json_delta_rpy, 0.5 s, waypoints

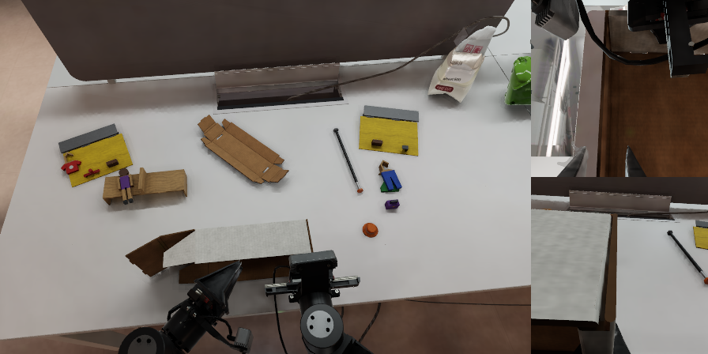R 375 -89 98, 98 3 -21, 3 -100 -1, 8. L 325 45 155, 72 -69 -1, -1 0 -100, 25. Camera 164 0 748, 51 -3 -86, -6 -100 0

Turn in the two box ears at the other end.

{"right": {"position": {"x": -0.4, "y": -0.8, "z": -1.0}, "rotation": {"roll": -0.5, "pitch": 0.1, "yaw": -0.5}, "grip": 0.00}, "left": {"position": {"x": -33.3, "y": 43.8, "z": -19.2}, "rotation": {"roll": -12.7, "pitch": 19.7, "yaw": 7.4}, "grip": 0.44}}
